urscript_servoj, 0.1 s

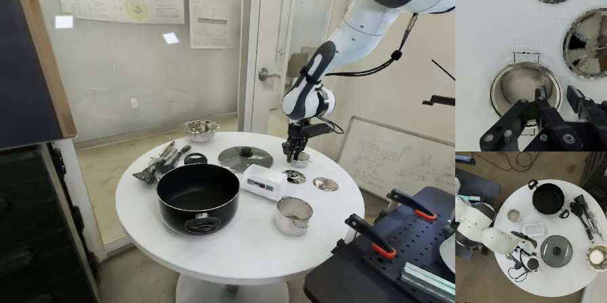R joints -17 50 1 -103 -3 153 -13, 598 -171 33, -2 0 -100, 2 100 0, 35. Camera 33 553 502, 74 -51 -45, -55 -83 3
servoj([-0.2939, 0.8707, 0.0119, -1.8057, -0.0540, 2.6681, -0.2260])
rq_move(152)

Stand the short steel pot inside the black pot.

servoj([-0.2942, 0.8795, 0.0106, -1.8065, -0.0550, 2.6990, -0.2261])
